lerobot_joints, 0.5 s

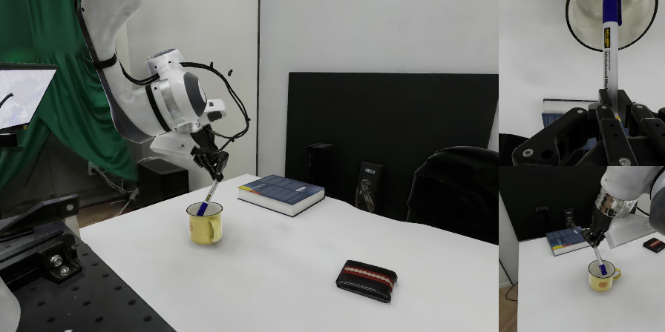R joints 55 58 -21 -106 -7 183 47, 581 373 166, 44 4 -90, -10 99 -1, 14. Camera 46 -265 441, 69 67 -28, 69 -72 0
{"j1.pos": 54.8, "j2.pos": 58.1, "j3.pos": -21.0, "j4.pos": -105.9, "j5.pos": -6.8, "j6.pos": 183.3, "j7.pos": 47.4, "grip.pos": 16}

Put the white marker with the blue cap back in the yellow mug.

{"j1.pos": 57.4, "j2.pos": 65.4, "j3.pos": -23.2, "j4.pos": -103.0, "j5.pos": -4.7, "j6.pos": 188.6, "j7.pos": 49.7, "grip.pos": 0}
